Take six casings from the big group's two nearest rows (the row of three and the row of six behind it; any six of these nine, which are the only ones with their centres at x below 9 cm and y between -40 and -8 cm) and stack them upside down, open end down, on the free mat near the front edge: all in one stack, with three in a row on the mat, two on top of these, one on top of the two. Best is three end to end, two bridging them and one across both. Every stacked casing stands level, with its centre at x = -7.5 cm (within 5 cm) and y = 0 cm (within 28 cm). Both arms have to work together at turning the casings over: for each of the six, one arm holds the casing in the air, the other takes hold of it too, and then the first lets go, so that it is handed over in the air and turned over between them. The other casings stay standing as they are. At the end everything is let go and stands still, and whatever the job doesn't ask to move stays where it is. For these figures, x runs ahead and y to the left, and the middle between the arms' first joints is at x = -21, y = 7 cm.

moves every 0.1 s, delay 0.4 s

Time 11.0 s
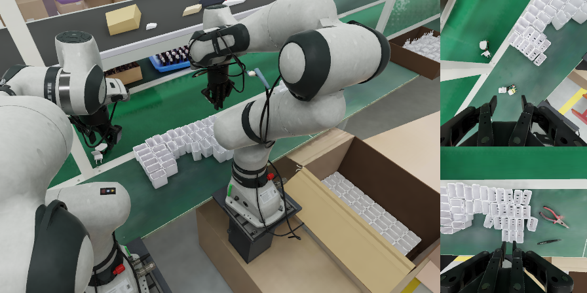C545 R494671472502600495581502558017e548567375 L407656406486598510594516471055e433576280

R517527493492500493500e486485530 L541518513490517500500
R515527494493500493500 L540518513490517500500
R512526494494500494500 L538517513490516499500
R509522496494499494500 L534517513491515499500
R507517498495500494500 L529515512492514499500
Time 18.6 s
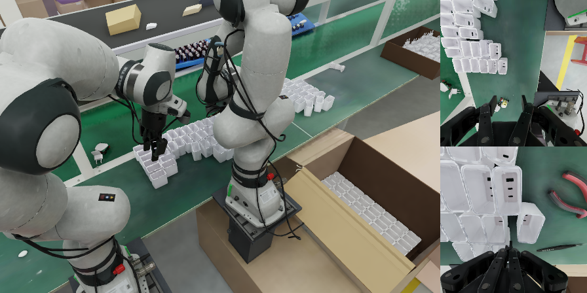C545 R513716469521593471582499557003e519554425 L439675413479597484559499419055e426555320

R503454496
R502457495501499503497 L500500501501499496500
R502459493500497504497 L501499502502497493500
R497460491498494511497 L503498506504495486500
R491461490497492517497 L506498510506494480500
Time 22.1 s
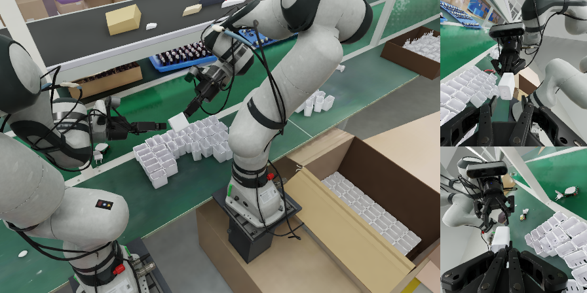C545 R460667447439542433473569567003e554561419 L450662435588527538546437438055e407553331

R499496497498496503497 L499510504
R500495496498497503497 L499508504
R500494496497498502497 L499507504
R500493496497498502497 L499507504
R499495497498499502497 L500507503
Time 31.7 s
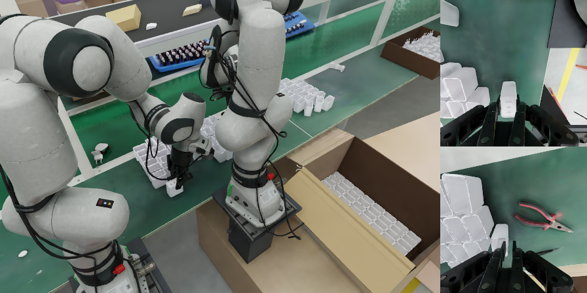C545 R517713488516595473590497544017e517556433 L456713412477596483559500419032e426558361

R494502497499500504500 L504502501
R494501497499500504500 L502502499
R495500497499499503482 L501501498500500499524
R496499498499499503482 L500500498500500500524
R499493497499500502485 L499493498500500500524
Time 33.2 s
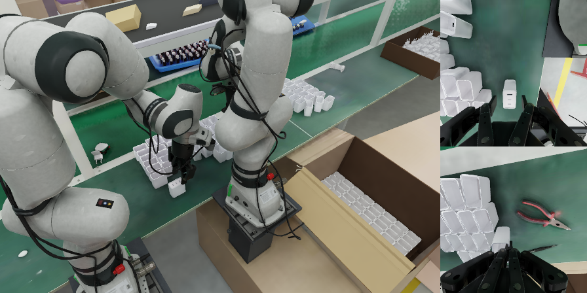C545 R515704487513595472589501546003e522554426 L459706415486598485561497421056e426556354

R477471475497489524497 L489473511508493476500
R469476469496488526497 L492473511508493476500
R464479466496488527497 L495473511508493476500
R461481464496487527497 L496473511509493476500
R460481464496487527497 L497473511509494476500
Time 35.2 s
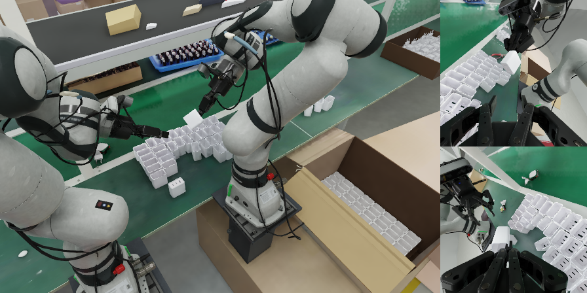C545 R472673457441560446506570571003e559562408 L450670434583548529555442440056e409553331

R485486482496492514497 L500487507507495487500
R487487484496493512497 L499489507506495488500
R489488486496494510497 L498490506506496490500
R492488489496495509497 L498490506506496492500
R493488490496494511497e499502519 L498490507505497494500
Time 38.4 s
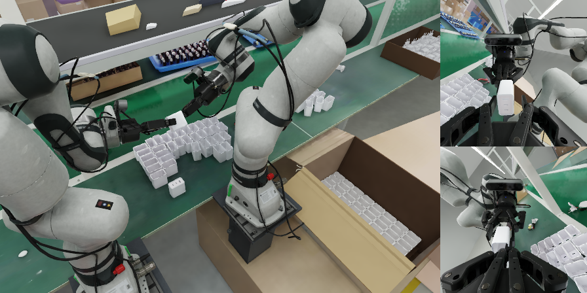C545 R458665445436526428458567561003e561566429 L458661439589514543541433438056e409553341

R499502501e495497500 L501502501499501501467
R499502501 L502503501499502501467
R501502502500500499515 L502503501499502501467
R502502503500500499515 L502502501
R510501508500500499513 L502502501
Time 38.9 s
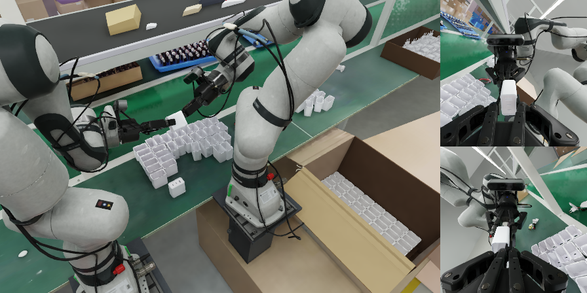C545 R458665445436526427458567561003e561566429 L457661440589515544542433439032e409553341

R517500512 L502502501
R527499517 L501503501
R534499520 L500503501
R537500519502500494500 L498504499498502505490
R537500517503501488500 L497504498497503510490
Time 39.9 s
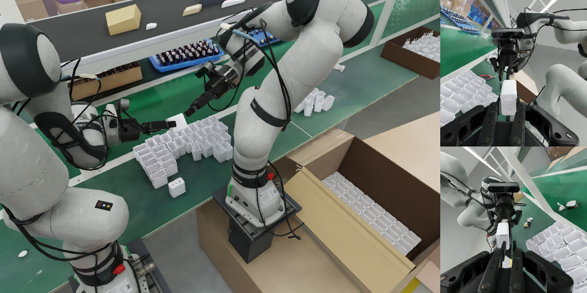C545 R467664455433529432464567565018e559564425 L457664440589522540543434438032e409553341

R523501505505511472500 L490511480495507524490
R523507507506512472500 L490514478496506524490
R524512509507513472500 L489516476496506524490
R525519511508513471500 L489518472495506523490
R526524513508513471500 L489520469495506523490
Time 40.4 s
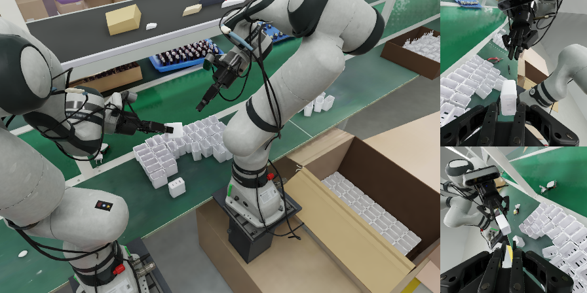C545 R477663459440552439491571570018e557562409 L454669436583550527554443438032e410553333

R526530515508512471500 L488521468495506524490
R527535516508512471500 L488521468495506524490
R528540518507512471500 L488520468496506523490
R530543519507512472500 L487519469496506522490
R525536516506509477500 L488515475497504517490
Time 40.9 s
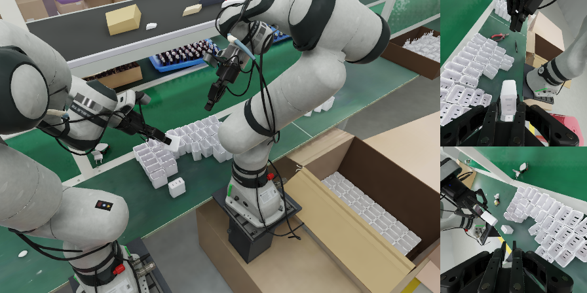C545 R484666463451571449520566573018e556562399 L451675430568572515562455435032e412553326

R524538516505508478500 L487515476497504516490
R524540517505508478500 L487516476497504517490
R523539517505508479500 L487515478498503516490
R523542516505508477500 L487516477497504517490
R523544516506508476500 L486517476497504518490
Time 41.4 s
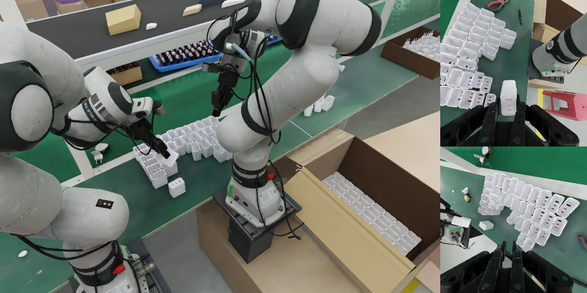C545 R492678469469586460547550572017e550559399 L450682421546589503565469431032e415554322

R521539514505507479500 L486515478497504517490
R519536513505507479500 L486516478497504517490
R517532512505507480500 L486515479497504516490
R514528511506507481500 L487515480497504515490
R511521509505505484500 L488513483497502511490
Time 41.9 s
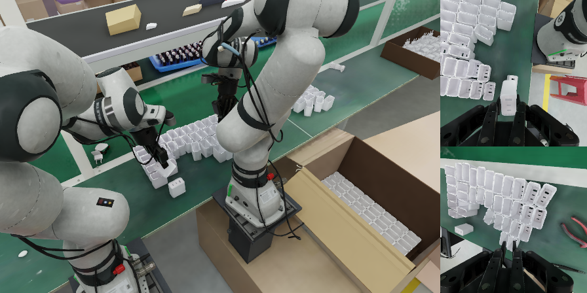C545 R497691475485593466564535569017e540555408 L448688414527596496566478428032e419554321

R509515508505505485500 L489513484497502511490
R507510508505505485500 L488514485496503512490e516501503
R506507509506505486500 L489514486496503512490e516501505
R505506510506504486500 L490513487496503512490
R504505510505504488500 L491510489496502509490
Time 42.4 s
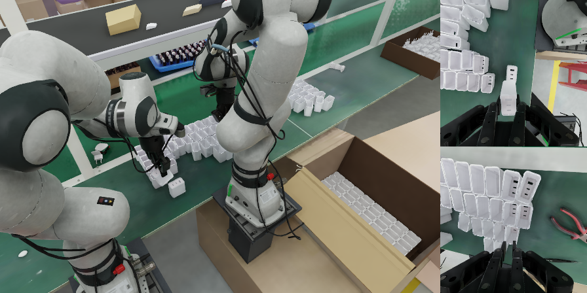C545 R502703477502595470575519564017e528554418 L447692409508599492564488424032e422554320

R503503509505502491500 L492509490495503512490
R502501509504501494500 L491509491494504515490
R502500509504501496500 L492508492493503515490
R502499508504500497500 L494506493494501510490
R501499508504500497500 L494504494495500505490
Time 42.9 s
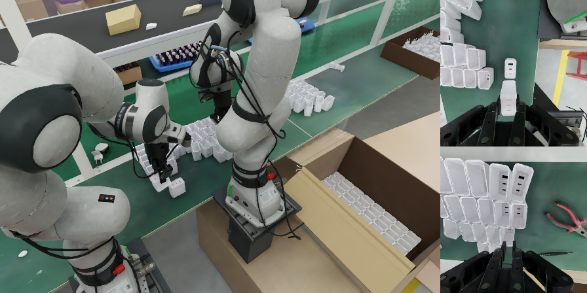C545 R504706477515595472580506560017e523554422 L445696405493599490561496421032e426555322

R501499506503500497500 L493503495496499503490
R500499503 L491502494496499503490
L491501494497499503490
L494501495497500502490
L496500497
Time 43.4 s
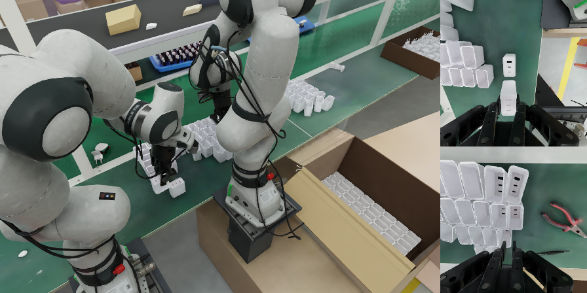C545 R504707479518595474580502559017e522554423 L445698404481597488558501419032e428554327

L498500499
hold
hold
hold
hold
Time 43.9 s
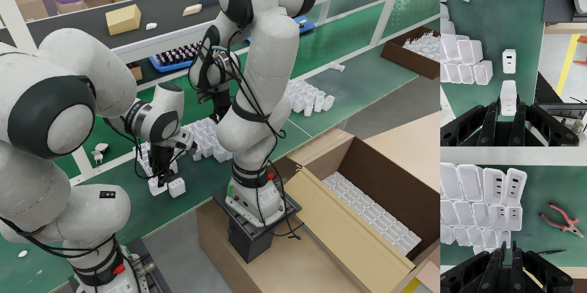C545 R504706479519595475580500559017e522554423 L443698403479597485559500419032e429554328

R501502500500501501500 L502506501499500499490
R501504500500502501500 L504512503497500498490
R501510499 L504523503498500498490
R501515499 L505532504
R501520497 L507537504
R501524496 L510538504
R500523495498502501500 L511533503500498497490
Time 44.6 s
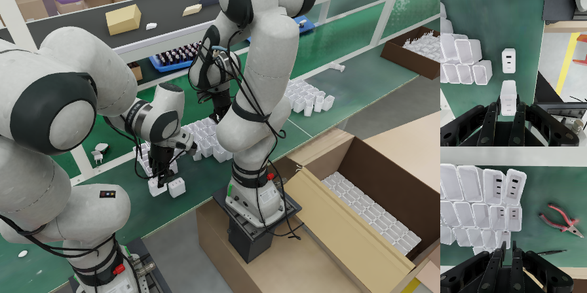C545 R504707480519595475580500559017e522554423 L443699403479596483559499419032e429554329

R499520495498502501500 L511528503500498497490
R498515496 L509520503500498497490
R496511497 L507515503501498498490
R496507497499500503500 L506509502502498498490
R495504498499500503500 L505506502502498499490
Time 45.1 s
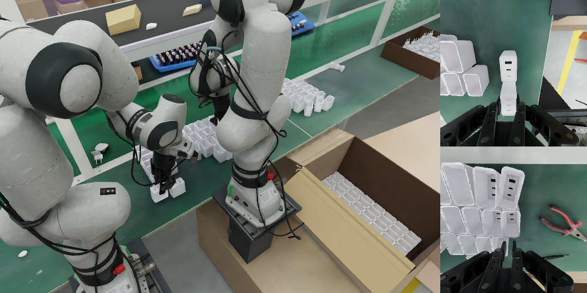C545 R505713480520595476581498558017e517555428 L443710404478596482558497418032e426554346

R495502497498500503500 L504504502502499499490
R495502497498500503500 L503503502
R496501497498500503482 L503502501
R497500498499500502482 L503502501502498499490
R501493498499500501485 L502502500502499499524
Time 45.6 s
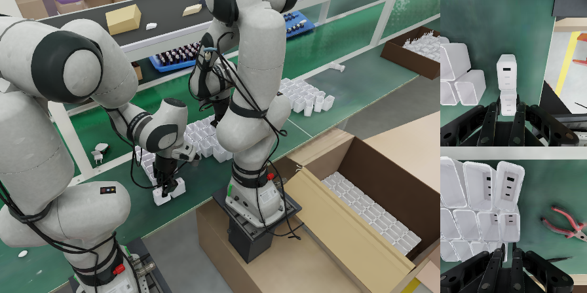C545 R505716480520595476582497558017e514556431 L444714404479596480558496419032e424556354

R504486498 L501501499502499499524
R505473498 L500495498501500500524
R505461497 L499488497501500500516
R504448497 L499477498501500500506
R504441498 L498466498
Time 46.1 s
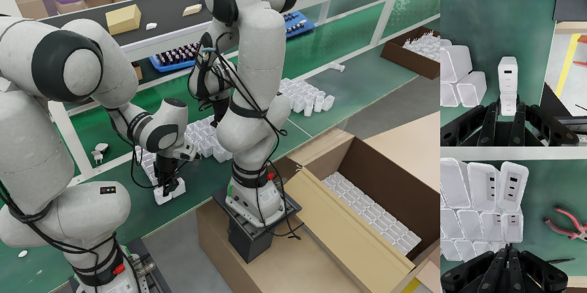C545 R504716480518595475582499557003e514556430 L445714405480596481559496419036e424556354

R503441497501500502497 L496459499501500497500
R504443496501500504497 L496456501503499494500
R501451493500497510497 L495459506505497487500
R499457490498494515497 L494463508506495482500
R493465485497491520497 L494467510506494479500
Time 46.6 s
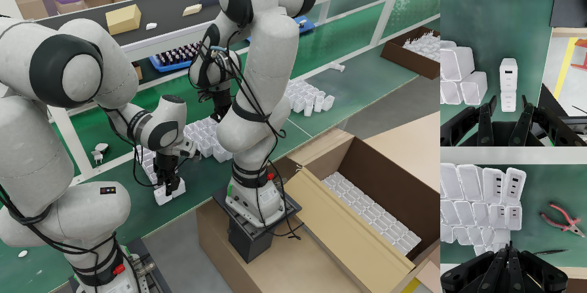C545 R504706479518595473581502559003e522554423 L446712405483597481560496420056e425555351

R485471479495491523497 L497470511507494478500
R477476474495490525497e538512467 L501472512507494477500
R472479471495489525497 L504473513507494476500
R470480470495489525497 L506473514507494475500
R470481470495489526497 L507473515507494475500
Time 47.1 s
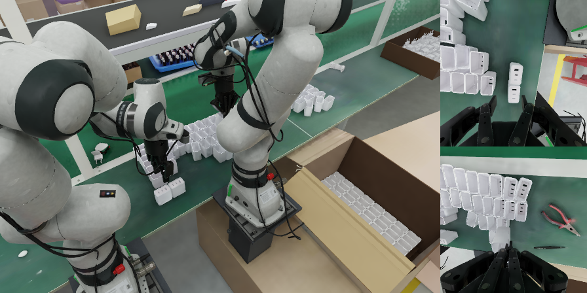C545 R502690479507596473577513563003e537554409 L445700410500599486565490425056e427554333

R470481471494489526497 L508472514507494474500
R470480471494489526497 L510472514507494474500
R469480471494489526497 L511471515508494473500
R469480472495489526497 L512469516508494473500
R469480472495489526497 L513468518508494473500
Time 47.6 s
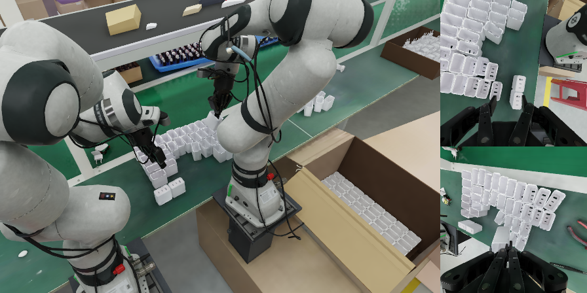C545 R492684471479591465558540571003e548558402 L443691419531595498569476432056e422553327

R470480472495489526497 L514467519509494473500
R470479472494489526497 L514466521509494473500
R470479472494488526497 L514467521510494473500
R470479472494488526497 L514468521510494473500
R470479473494488526497 L514469521510493473500
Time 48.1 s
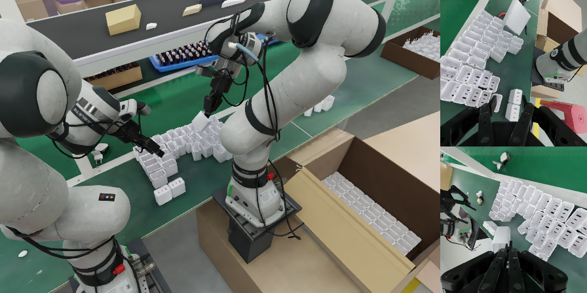C545 R482679464460580456536558574003e555561402 L443684424555583509568462437056e418553326

R472479474494489525497 L514470520509493473500
R475480477495490523497 L513472518509494476500
R480482481496491519497 L511476516508495480500
R484483484496492517497 L509479514507496483500
R486484487496493515497 L508480512507496485500
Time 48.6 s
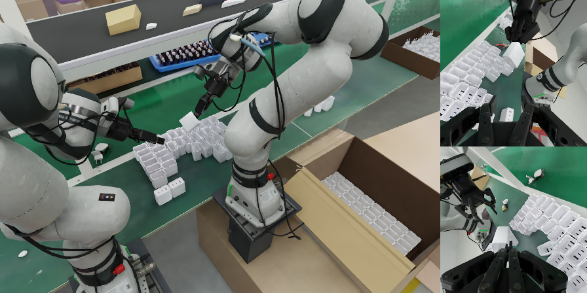C545 R469673455443560444502569572003e562564409 L446674430577559525560447440056e414553328

R489484489496494513497e503504516 L507482511507496486500
R491485492497495511497e501503514 L506483510507496488500
R492486493497495510497 L506485508506497489500
R495489495498496508497 L505486507506498491500
R496490495497494511497 L505486506507496487500
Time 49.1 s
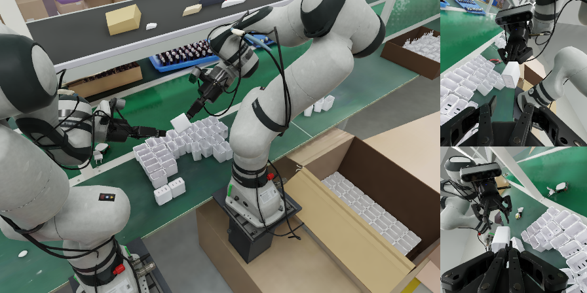C545 R462670449437546437482570569003e565566417 L448669433585541532552439441056e412553332

R496490494496492514497 L505485507508494484500
R496490495495492514497 L504487506508494484500
R498492497496494510497 L502490506506495488500
R500494499498496506497 L500491506505497492500
R502494500499497503497 L500490507505498495500
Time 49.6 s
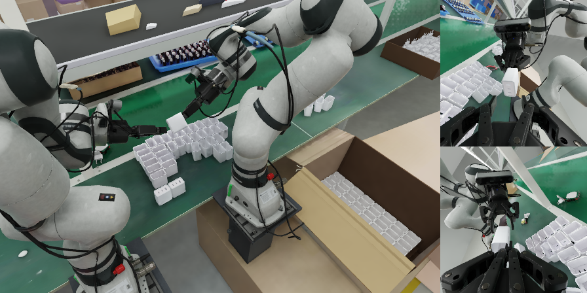C545 R459668446435537434471569567003e566567421 L450666434588531536548435440056e411553335

R503494499499497502497 L500488507505498496500
R503494499499498501497 L499488508505498497500
R503495499498498501497 L499488508505498497500
R503496499 L499490506504498498500
R502498500 L500493504503499498500
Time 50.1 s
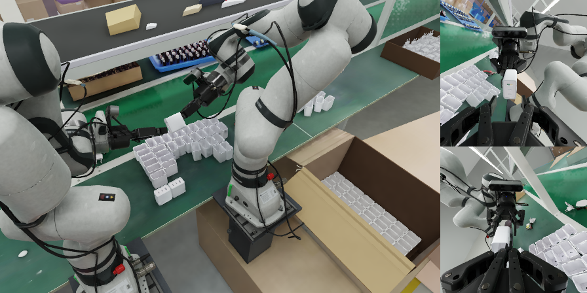C545 R457666445435528429460567563003e566569429 L451666434589520540542431441056e410553341

L500496502
hold
hold
hold
hold
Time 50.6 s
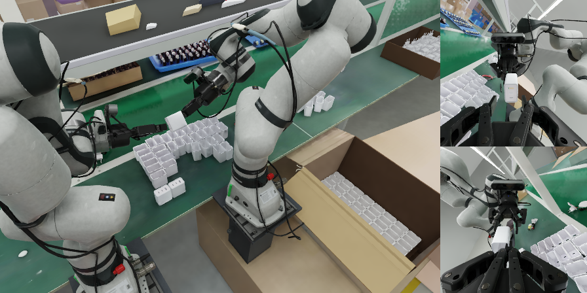C545 R458665445436526428459567561003e565569429 L451663436589516543541433439056e409553341

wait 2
L506500504
L512500507
L519499511
L526500513
L524502511
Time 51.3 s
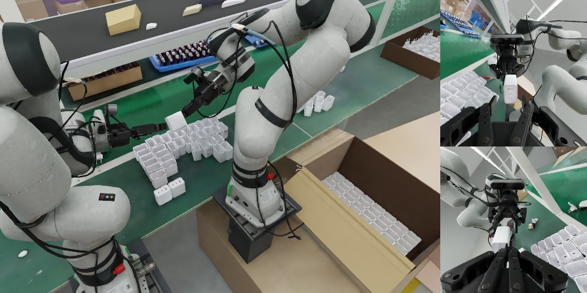C545 R458665445436526428458567561003e565568429 L450663436589515543541433438056e410553341

L519504509498501503500
L511506506498501503500
L506506504498500503500
L503506502498500503460
L502506500498500503460
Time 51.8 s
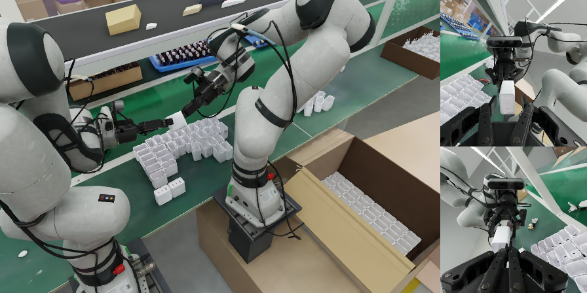C545 R458665445436526428458567561003e565568429 L456661439589512544540433438056e410553343

L501506499498500503460
L500506499498500503460
L502504498498501502467
Re497497499 L502504498498501502468
R501501502501500500515e496497499 L502504498498501502468
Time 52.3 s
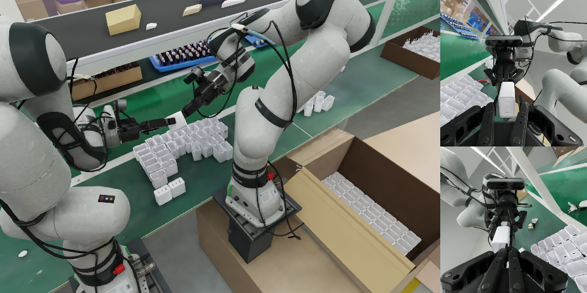C545 R458665445436526428458567561003e565568429 L457661441589513543540433438037e411553343

R502501503501500500515 L502504498
R510500508501500500513 L502504498
R517501512 L502504498
R527500516 L502504498
R535501519 L502503498
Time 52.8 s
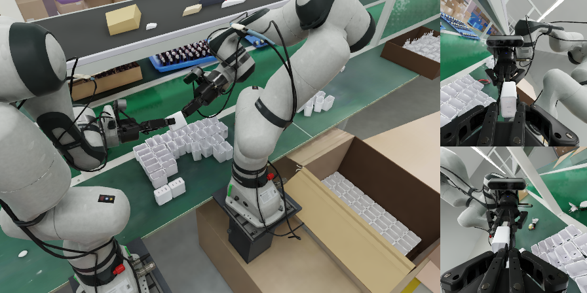C545 R458665445436526428458567561009e565568429 L457661441589513544540433438032e411553343

R538502518502501493500 L500503497498502506490
R537502517503503487500 L497503496497504511490
R533502511504505480500 L494502494496506516490
R529501507504506475500 L491500492496507520490
R525500503503507471500 L487501487496507522490
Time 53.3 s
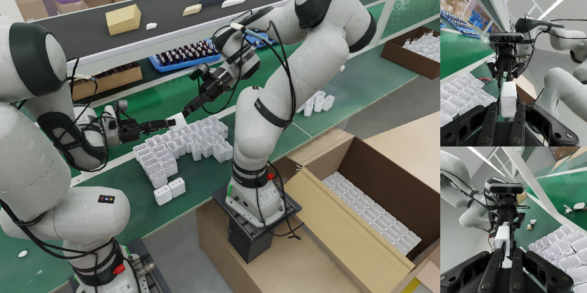C545 R462664450434525429458567562018e564568429 L457662441589515543541433438032e411553343

R523501499503509470500 L485504483496507522490
R522503499504510470500 L483508478495507522490
R521505500505511471500 L482512475495507522490
R520511503506513471500 L482515471495507522490
R520516505507513471500 L482518468494507522490
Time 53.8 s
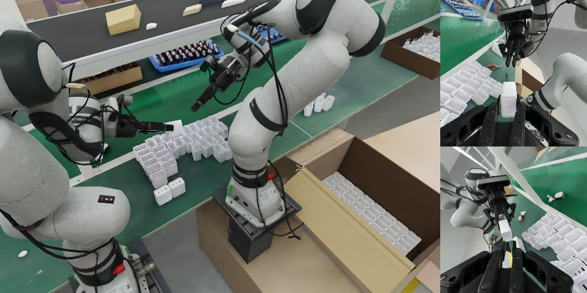C545 R472662458435542436479570568018e562565415 L454667438586539533551440439032e412553336

R521522507507514471500 L482519465494507523490
R521527509507514471500 L483520463494507523490
R523533511507514471500 L483520462494507523490
R524538512507513470500 L483521461494507523490
R526543514507513470500 L482521461494507522490
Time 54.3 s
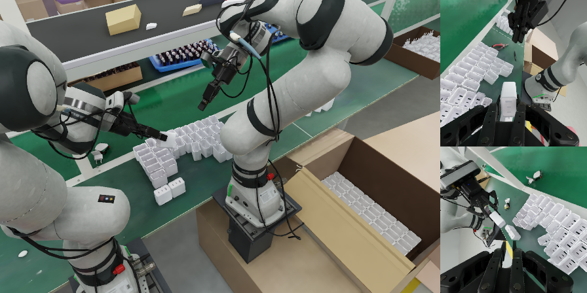C545 R479663460447565446511569572018e560564401 L448673430573566520561452436032e415553325

R527548516507513470500 L482522461494507522490
R522540512505510477500 L485517469496505516490
R522541512505509478500 L486516470496505515490
R523544514505509477500 L484517470496505516490
R523541514505508479500 L485516472496504515490
